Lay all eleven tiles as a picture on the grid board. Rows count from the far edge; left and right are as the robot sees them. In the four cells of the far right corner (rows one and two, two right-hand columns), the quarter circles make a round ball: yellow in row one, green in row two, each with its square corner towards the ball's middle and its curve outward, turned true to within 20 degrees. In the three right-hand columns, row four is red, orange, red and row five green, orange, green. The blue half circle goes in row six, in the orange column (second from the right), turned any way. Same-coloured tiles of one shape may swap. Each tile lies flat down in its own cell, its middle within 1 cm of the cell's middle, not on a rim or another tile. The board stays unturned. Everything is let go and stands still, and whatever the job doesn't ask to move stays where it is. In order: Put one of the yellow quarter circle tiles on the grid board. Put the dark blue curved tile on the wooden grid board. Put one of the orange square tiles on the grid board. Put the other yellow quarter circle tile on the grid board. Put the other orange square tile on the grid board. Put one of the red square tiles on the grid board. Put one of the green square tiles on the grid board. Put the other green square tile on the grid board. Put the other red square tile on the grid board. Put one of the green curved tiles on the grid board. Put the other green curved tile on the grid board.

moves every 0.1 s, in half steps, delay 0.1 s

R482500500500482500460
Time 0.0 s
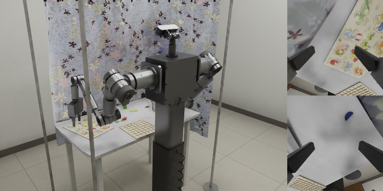C520 R561699761499600499600500491080e567678706 L384697643497600501517500599080e434673610

R462498498500460500460
R442498497502442500474
R427498498502430500490
R404496499502426500495
R386494500502426500500
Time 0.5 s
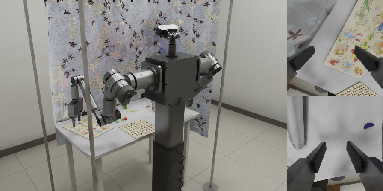C520 R547700760500600498593501536036e566676707 L384697643497600501517500599080e434673610

R376492498500426500500
R374492497500426500500
R376492498502426500500
R378492498502426500500
R378494498502426500500
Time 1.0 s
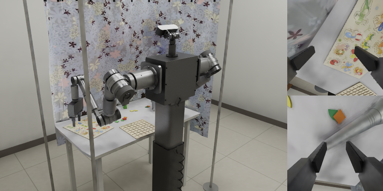C520 R516699761500600498550501587034e557668712 L384697643497600501517500599080e434673610

R378494496502426500500
R397498494500426500500e472454539
R416502493500426498500e480458541
R450514496502444498500
R469522490502460498500
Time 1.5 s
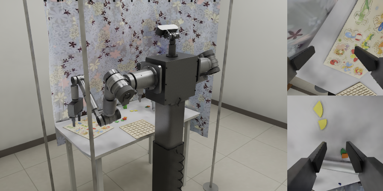C520 R489700759499600498484501599034e549657719 L384697643497600501517500599080e434673610

R486522489502478498500
R494516491500494500500
R497510493
R499504496e508504510
Re508502512
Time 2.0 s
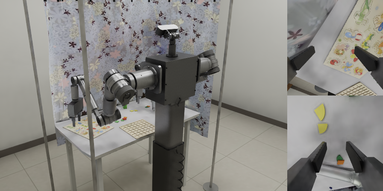C520 R485704758499600499472501596034e548657719 L384697643497600501517500599080e434673610

hold
hold
hold
hold
hold
hold
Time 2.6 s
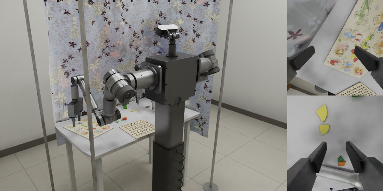C520 R486705757500600499471501596034e549658720 L384697643497600501517500599080e434673610

hold
R498510487
R498518477
R497522473
R497524473
R494528476
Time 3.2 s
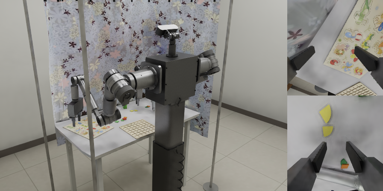C520 R485708754500600499471501596034e550659718 L384697643497600501517500599080e434673610

R491530482
R492524488e509506506
R496518491e510504512
R502512500
R500506500
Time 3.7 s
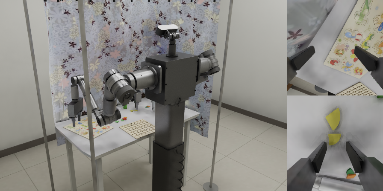C520 R483713749499600499471501596034e551662716 L384697643497600501517500599080e434673610

hold
hold
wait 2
R496510497
R495520497
R495518495
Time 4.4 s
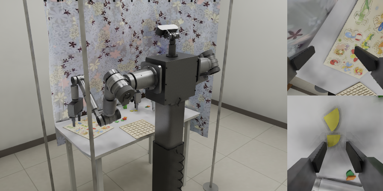C520 R483715750499600500471500596034e551662716 L384697643497600501517500599080e434673610

R495516493
R497510495
R498506498
Re506500511
Re506500511
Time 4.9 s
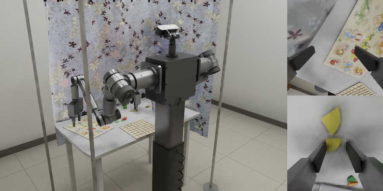C520 R482718749499600499471501596034e551662716 L384697643497600501517500599080e434673610

hold
hold
hold
hold
hold
hold
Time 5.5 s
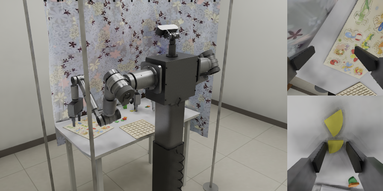C520 R482718748499600499471501596034e552662717 L384697643497600501517500599080e434673610

hold
R500500500500498500480
R500500500500498500480
R500498498500500500492
R500500500500500500492
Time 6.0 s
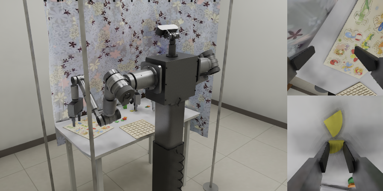C520 R482718749499600499471500596023e552662717 L384697643497600501517500599080e434673610

R500500500500500500492
R500486500
R500472498
R502464488
R504460478
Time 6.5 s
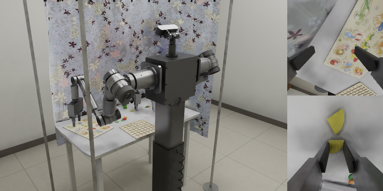C520 R483715748500600499471501596023e552662717 L384697643497600501517500599080e434673610

R501478486
R499494496
hold
hold
R497498493502498500490e500502500
R490492469504496503490e507508497
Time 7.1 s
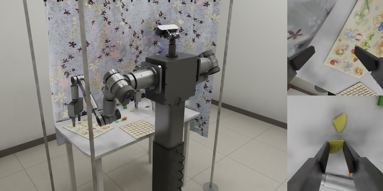C520 R483711746500600500471500596023e551662716 L384697643497600501517500599080e434673610

R486488438503492505490e513516496
R490492406503484505490e520524494
R501498380503478505490e526530493
R519508361502474502490e528532493
R541518357501472496490e527530495
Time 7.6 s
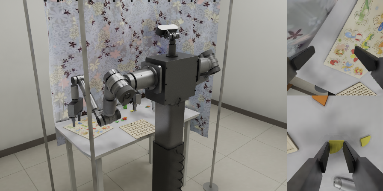C520 R480708722495600501459497591023e555667715 L384697643497600501517500599080e434673610

R553524368499472494490e525524497
R553522396499476494490e521520498
R539516438501484494490e513512498
R517508477500494498490e504504499
R505502495
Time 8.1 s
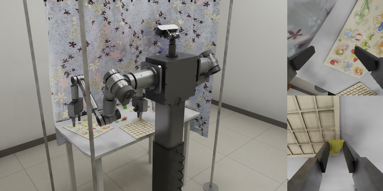C520 R491712696499600499442500582023e560672714 L384697643497600501517500599080e434673610

hold
hold
hold
R514512501
R528522502
R526520503
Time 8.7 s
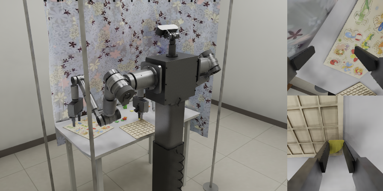C520 R493714696499600499442500582023e562673715 L384697643497600501517500599080e434673610

R516512501
R506504499
hold
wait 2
R486490497
R471482494
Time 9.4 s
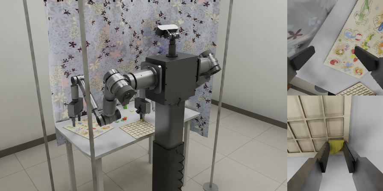C520 R496716696500600499442500582023e564675715 L384697643497600501517500599080e434673610

R481488494
R496496497
R510506500
R518512502e516506513
R516510503e513502517
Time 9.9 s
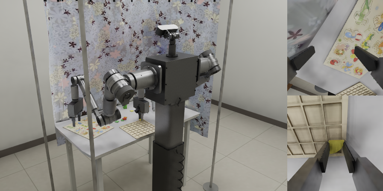C520 R494715695499600499442500582023e562674714 L384697643497600501517500599080e434673610

R509506506
R504502503
hold
hold
hold
R500500500500500500514
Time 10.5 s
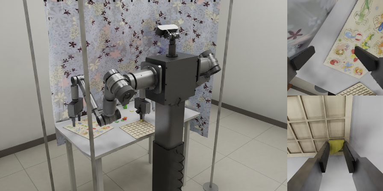C520 R496716695499600499442500582023e564674716 L384697643497600501517500599080e434673610

R500500500500500498508
R500486500
R500472500
R506466509500458502491
R513462517500416502491
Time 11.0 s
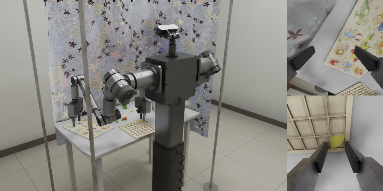C520 R497713695500600498437501577028e564673717 L384697643497600501517500599080e434673610

R510478520502450500500
R502492513502492500500
hold
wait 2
R504500511502500500500e502502498
R513496535506500499500e513512496
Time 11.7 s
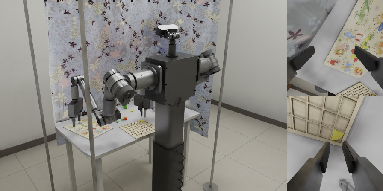C520 R498708698499600499417500556022e564671723 L384697643497600501517500599080e434673610

R530492567508502500500e528522493
R551492592511506498500e543532490
R578496609511510494500e553536488
R601498610510514490500e558538487
R615502600507518485500e556534485
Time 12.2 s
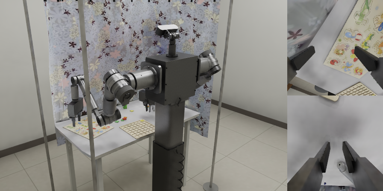C520 R511706720503599510419497559022e572676722 L384697643497600501517500599080e434673610

R616504582503520484500e552528486
R599502558501518486500e543522490
R563502533500512492500e528512493
R524502511e513506496
R506502501
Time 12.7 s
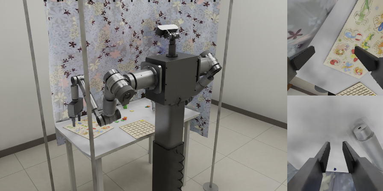C520 R534707737515598512427503569022e582682719 L384697643497600501517500599080e434673610

hold
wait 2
R502500509e502502498
R508504534504502503500e507504493
R521508567509508504500e515510487
R545512592512512502500e520514480
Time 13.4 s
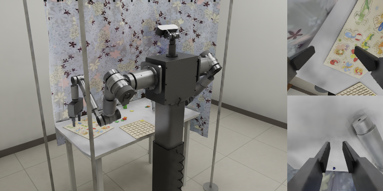C520 R535707742514598514428501570022e583683718 L384697643497600501517500599080e434673610

R572516608513514496500e523514476
R601520610512516490500e525514476
R621520599509514485500e527514477
R626518582507514483500e524512480
R609514556505512483500e520510483
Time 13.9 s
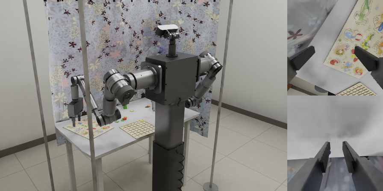C520 R559711770524594523436497577022e589686713 L384697643497600501517500599080e434673610

R572510529502506488500e513506488
R529506510e507502495
R506502501
hold
hold
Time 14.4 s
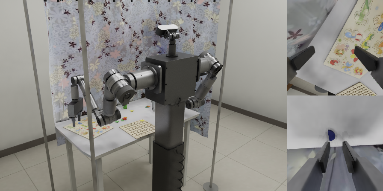C520 R571712776531592524439500579022e592687710 L384697643497600501517500599080e434673610

hold
R503510496
R508520491
R510520492
R509518496
R504512499
R502506498
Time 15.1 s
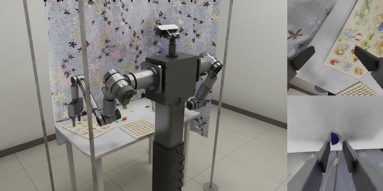C520 R573716775531592524439500579022e594689708 L384697643497600501517500599080e434673610

hold
hold
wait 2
R500500500500500500485
R500500500500500500485
hold
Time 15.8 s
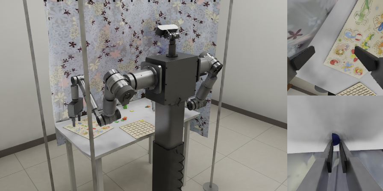C520 R573717775531592524439500579011e594689708 L384697643497600501517500599080e434673610

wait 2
R500478498500500500504
R500454498
R493456493513532509500
R487466485523564517500
R478476469522568521500
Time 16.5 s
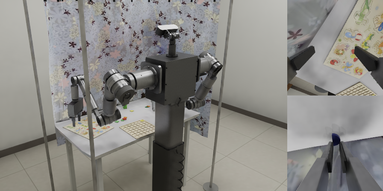C520 R574710774533591524454493589010e590688708 L384697643497600501517500599080e434673610

R475478462522568521500e432488440
R474484458523570519500e434488434
R469488451522570521500
R469492449522568521500
R469496449522568521500
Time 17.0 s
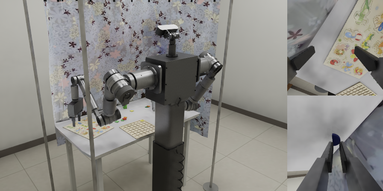C520 R568705765532592524523468592011e576685695 L384697643497600501517500599080e434673610

R480500467512536511500e493498474
R490500488e508504502
R504498503
hold
hold
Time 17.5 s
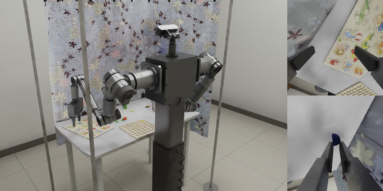C520 R565704759531592523546464581011e573684689 L384697643497600501517500599080e434673610

R492500500e498500502
R468500496501496506500e496498501
R437500490500492510500e494496501
R410500480499488514500e489494504
R384496469500484518500e485494505
R367494453498480520500e483492505
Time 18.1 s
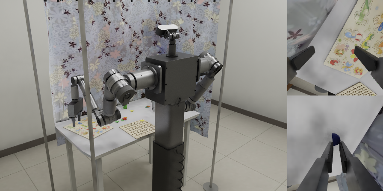C520 R550705756522594525543468584011e572683690 L384697643497600501517500599080e434673610

R356494433494478519500e478490506
R354494414492478519500e478488508
R360494393488476518500e478488510
R374494375485474513500e478488510
R395498363484476509500e475486511
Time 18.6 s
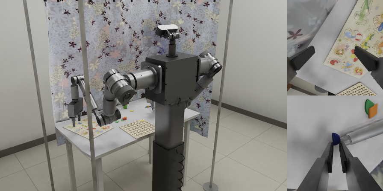C520 R513704733499598519531482593010e567681692 L384697643497600501517500599080e434673610

R417504353483478503500e475486511
R444510352483480495500e475484513
R469512357484482491500e475484513
R494516366485484485500e477484514
R516520379488488479500e477484514
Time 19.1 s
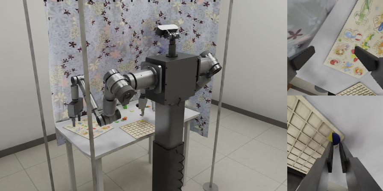C520 R497707694500600500515500599010e561677695 L384697643497600501517500599080e434673610

R530522398493492476500e478484516
R543522415495494473500e479484514
R550518432497496473500e481484515
R551516449499498473500e483486513
R548514465503502474500e486486511
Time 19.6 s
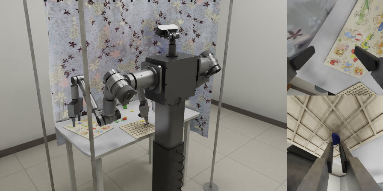C520 R507712669523597493511505599010e556674698 L384697643497600501517500599080e434673610

R544510476504502478500e488488510
R536506485504502482500e490490510
R526504491503502486500e493492507
R513502496502500492500e495496503
R504500499e498498502
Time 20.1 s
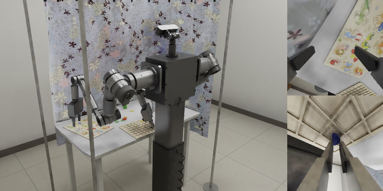C520 R517714663539592494514501599010e553671701 L384697643497600501517500599080e434673610

hold
hold
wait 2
R490504498
R482506498
R486504499
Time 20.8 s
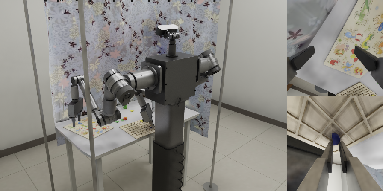C520 R516714663540591494514500599010e553671701 L384697643497600501517500599080e434673610

R492502498
hold
Re496496509
Re498496510
R499500504
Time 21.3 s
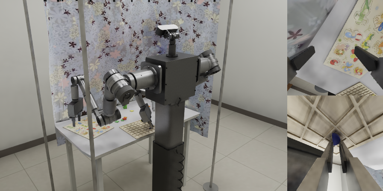C520 R515715662540592494513501599010e551669701 L384697643497600501517500599080e434673610

hold
hold
hold
hold
hold
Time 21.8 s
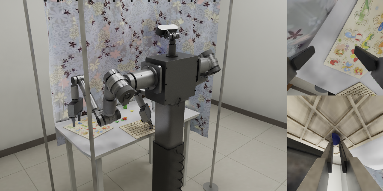C520 R514715663540592494513500599010e551669701 L384697643497600501517500599080e434673610

R500500500500500500514
R500500500500500500508
R500486500
R500474502
R499470514487470504516
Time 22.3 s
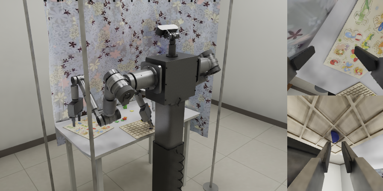C520 R515713663540591495513500599018e550668702 L384697643497600501517500599080e434673610

R497470524475440505516
R496478540473434505500
R495486548473434503500
R496494532487466502500
R497498514
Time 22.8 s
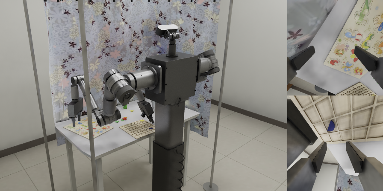C520 R514707669540592494463522590034e548664710 L384697643497600501517500599080e434673610

hold
hold
R495500505498500502500e504502503
R480500520495504507500e506502509
R458500545492508511500e511504516
R441500572491512516500e514504521
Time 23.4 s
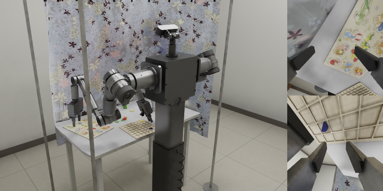C520 R510707674536593492463522590034e549663713 L384697643497600501517500599080e434673610

R434498597490516520500e519504528
R436498626490518520500e524504535
R447500655492518521500e527502540
R465504677494520519500e532502543
R487508691496520518500e534502543
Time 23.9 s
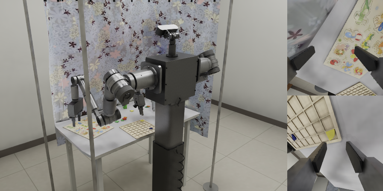C520 R494707706516597482469522593034e554664721 L384697643497600501517500599080e434673610

R512512694499518516500e536500544
R534514686500518512500e536500544
R554516672500516508500e535498542
R562516649501512504500e531496537
R562516620502510502500e527496530
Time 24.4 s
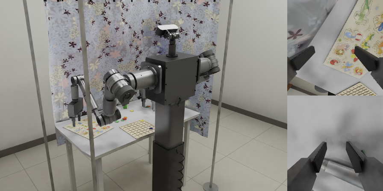C520 R500710754502598482479518596034e563663731 L384697643497600501517500599080e434673610

R550512585502508502500e522498523
R533508549e514500513
R515504519e505500505
hold
hold
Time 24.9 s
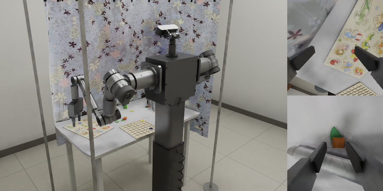C520 R509712770501598483483517597034e567663735 L384697643497600501517500599080e434673610

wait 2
R502510500508500502500
R504522503517500505500
R504524501512500502500
R505522497
R502510498
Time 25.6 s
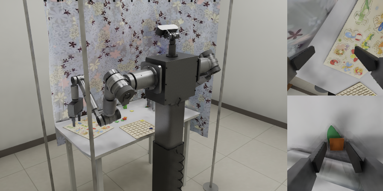C520 R510716770498599490483510598034e570668732 L384697643497600501517500599080e434673610

R500504500
R500502500
hold
hold
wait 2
R500500500500500500480
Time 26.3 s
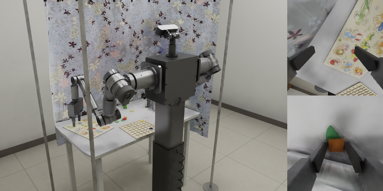C520 R510717770498599490483510598034e570668732 L384697643497600501517500599080e434673610

R500500500500500500480
R500500500500500500491
R500500500500500500492
R500500500500500502492
R498498500
